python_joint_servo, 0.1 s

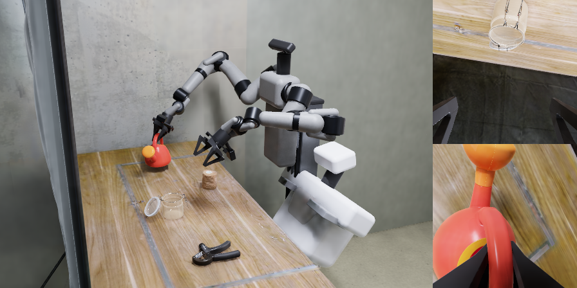R joints 37 133 44 -123 76 14 -11, 509 -248 149, 57 30 -76, 77 -52 37, 17. L joints 55 100 85 -142 -38 -26 -49, 442 218 222, 74 -2 -67, -8 99 -12, 89. Camera 942 1686 845, -34 -88 -34, -93 36 0
right.servo_j([0.654, 2.316, 0.772, -2.140, 1.321, 0.237, -0.192])
right.gripper.move(0.017)
left.servo_j([0.963, 1.754, 1.489, -2.474, -0.665, -0.453, -0.862])
left.gripper.move(0.089)

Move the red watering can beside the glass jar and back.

right.servo_j([0.688, 2.321, 0.776, -2.123, 1.307, 0.220, -0.185])
right.gripper.move(0.000)
left.servo_j([0.995, 1.838, 1.442, -2.440, -0.736, -0.415, -0.825])
left.gripper.move(0.090)
